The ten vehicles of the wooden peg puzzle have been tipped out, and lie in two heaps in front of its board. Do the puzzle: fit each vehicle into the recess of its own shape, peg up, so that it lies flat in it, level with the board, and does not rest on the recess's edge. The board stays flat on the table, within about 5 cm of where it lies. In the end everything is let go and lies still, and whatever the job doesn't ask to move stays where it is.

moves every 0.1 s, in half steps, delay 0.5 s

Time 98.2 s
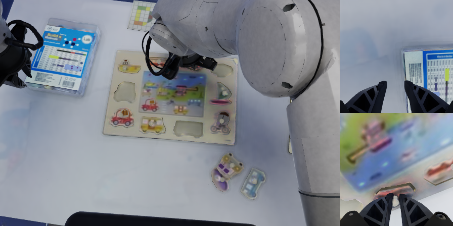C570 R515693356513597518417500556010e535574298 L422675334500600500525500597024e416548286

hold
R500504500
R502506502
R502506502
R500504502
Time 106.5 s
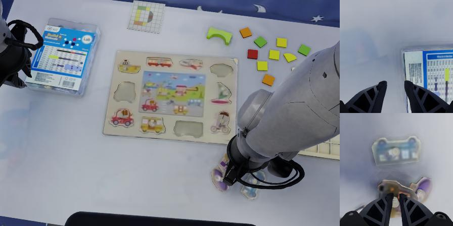C570 R537690291495600494441493420010e559549289 L422675334500600500525500597024e416548286

hold
hold
hold
hold
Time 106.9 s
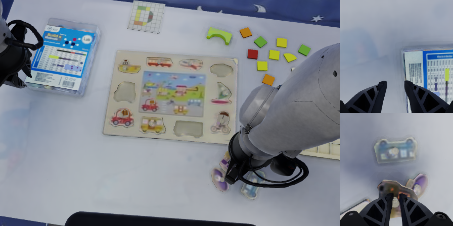C570 R537686291495600495441493420010e559546286 L422675334500600500525500597024e416548286

R497500504e498500500
R488502518504504501491e497504504
R474506537509510505491e493508507
R461508555513514508491e489514511
R449508573518518512491e488518514
R438506588520522514491e486522518
R430504599522526515491e482526520
R421500611524532517491e480530521
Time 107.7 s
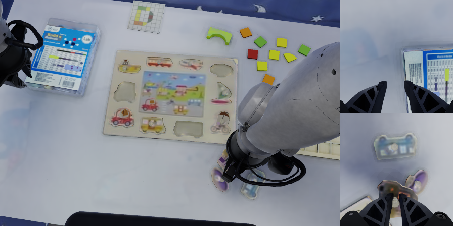C570 R535685293494600496439493421010e559546286 L422675334500600500525500597024e416548286

R418496615525538519491e479534523
R416490619525542521491e478536521
R420486617525546523491e476538521
R424482614523552523491e474542521
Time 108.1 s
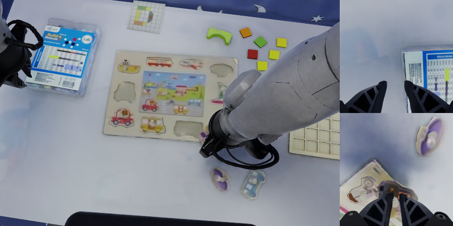C570 R524686309486598510428497431010e557549289 L422675334500600500525500597024e416548286

R432482605517556524491e474544519
R439482596513560525491e474546517
R450486585509564525491e474548517
R458490566505566526491e471548514
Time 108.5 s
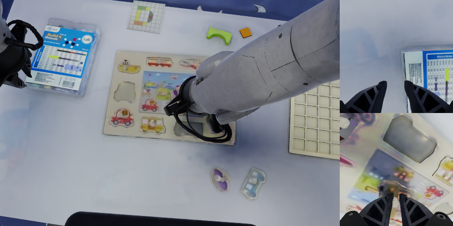C570 R508685332479592533411496455010e552556293 L422675334500600500525500597024e416548286

R467498546497568525491e473548511
R471508526491568523491e473548509
R475514509485568522491e473548507
R476522487478566521491e474546505
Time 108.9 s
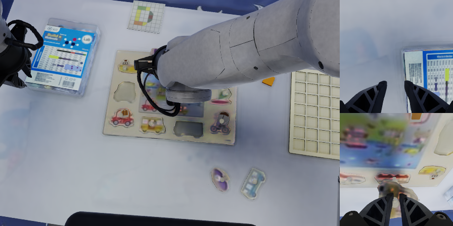C570 R495681354483584552402483496010e547564297 L422675334500600500525500597024e416548286

R474524471476564521491e476544503
R470528455472560520491e476542501
R465526446468556518491e476540501
R463522442466550516491e478538499
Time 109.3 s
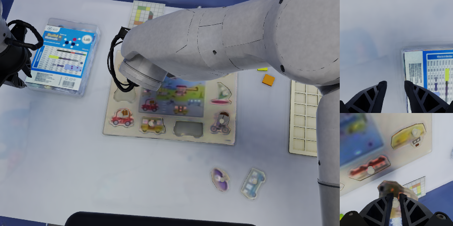C570 R490681362497584554416468544010e542574299 L422675334500600500525500597024e416548286

R460518440468544516491e482534498
R463514442469540514491e484528498
R463510448473532511491e483524496
R469506460479524509491e488520498
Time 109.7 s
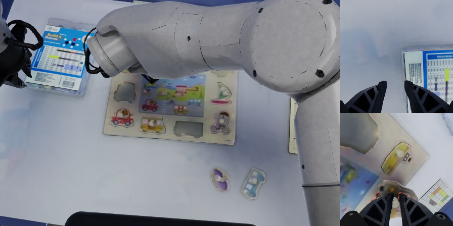C570 R485686354506593536451471582010e538582300 L422675334500600500525500597024e416548286

R476504469483518506491e492516497
R485502480488510503491e494510499
R495502493e498504498
hold
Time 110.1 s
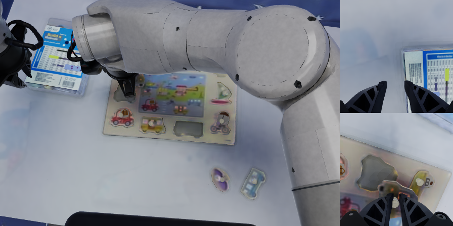C570 R478689342503599512481489598010e534587299 L422675334500600500525500597024e416548286

hold
hold
hold
hold
